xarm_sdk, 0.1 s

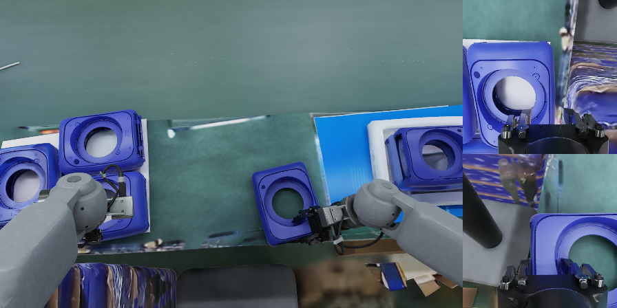R 289 -170 15, -8 45 -89, 98 20 1, 47. L 314 337 136, 0 22 -97, -100 -9 -2, 48. Camera 182 14 1045, 32 -2 -95, -5 -100 0
right.set_servo_cartesian([288.6, -169.9, 15.2, 179.1, -27.4, 101.7])
right.set_gripper_position(458)
left.set_servo_cartesian([314.2, 336.8, 136.3, -179.1, 12.9, -84.6])
left.set_gripper_position(467)

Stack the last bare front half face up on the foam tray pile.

right.set_gripper_position(32)
left.set_servo_cartesian([314.2, 336.7, 136.2, -179.1, 12.9, -84.6])
left.set_gripper_position(469)
